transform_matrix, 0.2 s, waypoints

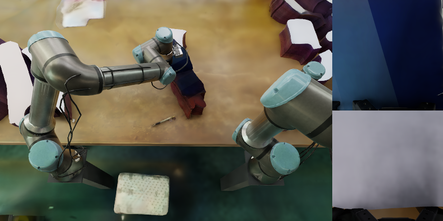R 323 -592 49, 0 0 -100, -99 10 0, 87. L 510 4 43, 0 0 -100, -95 -30 0, 88. Camera -194 -20 1095, 41 2 -91, 1 -100 -1
right matrix: -0.101 -0.995 0.001 0.323 -0.995 0.101 0.001 -0.592 -0.001 -0.001 -1.000 0.049; gripper: 0.087
left matrix: 0.300 -0.954 0.004 0.510 -0.954 -0.300 -0.004 0.004 0.005 -0.003 -1.000 0.043; gripper: 0.088

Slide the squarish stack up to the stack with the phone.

right matrix: -0.099 -0.995 -0.006 0.319 -0.995 0.099 -0.001 -0.605 0.001 0.006 -1.000 0.049
left matrix: 0.280 -0.960 0.004 0.509 -0.960 -0.280 -0.004 -0.021 0.005 -0.003 -1.000 0.042
